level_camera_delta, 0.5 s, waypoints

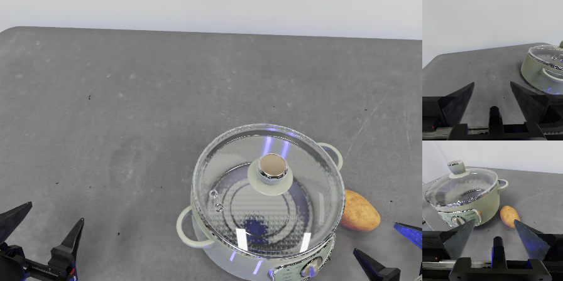R 256 492 166, -47 48 74, 87 12 47, 88. L -232 456 188, 26 34 90, 96 3 -29, 85. Camera 606, 0 81 58, 100 0 0

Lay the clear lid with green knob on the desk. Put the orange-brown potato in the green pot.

R550522548467456485500 L640460520482534511490
